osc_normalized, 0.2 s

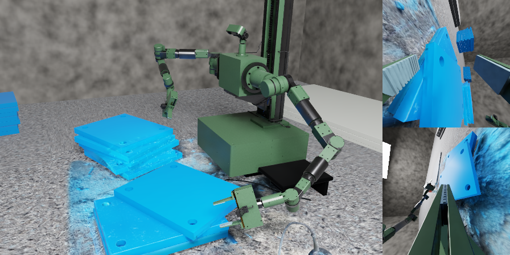R 436 -16 365, 28 88 -37, 24 -44 -86, 0. L 454 728 197, 89 -33 -31, 18 -35 92, 86. Camera 938 1742 965, -32 -88 -34, -94 34 0

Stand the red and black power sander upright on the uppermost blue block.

[0.000, -0.015, 0.013, 0.000, 0.000, 0.000, 1.00, -0.010, 0.004, 0.014, 0.000, 0.000, 0.000, -1.00]
